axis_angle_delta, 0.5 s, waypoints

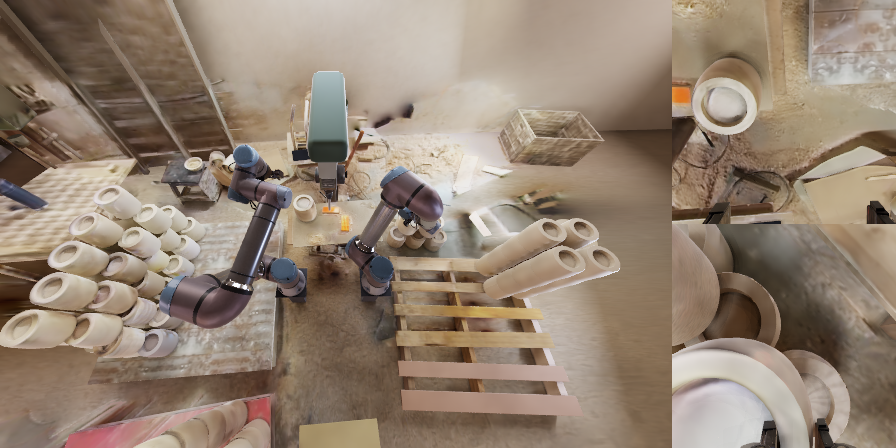R 407 -501 274, 0 0 -100, -70 71 0, 28. L 382 298 750, 48 2 -88, -1 100 2, 88. Camera -340 -8 1534, 51 -1 -86, -1 -100 0

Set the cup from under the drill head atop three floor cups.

right position: 0.0 -0.5 -0.5; rotation: -0.11 0.55 0.82 0.1; gripper: 0.0
